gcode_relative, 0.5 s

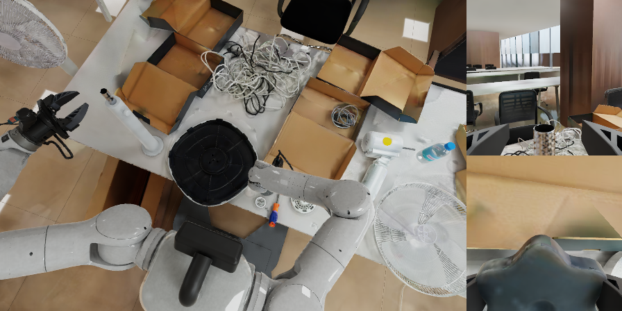R 399 -139 72, 34 -34 -88, -15 -94 30, 64. L 280 521 505, 89 -46 7, -46 -89 0, 59. Camera 100 -35 1120, 29 12 -95, 37 -93 0

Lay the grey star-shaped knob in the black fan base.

T1 G91 G1 X-28.5 Y60.1 Z17.1 A-0.2 B0.3 C4.5 S23.0
T2 G91 G1 X0.0 Y0.0 Z0.0 A0.0 B0.0 C0.0 S59.9
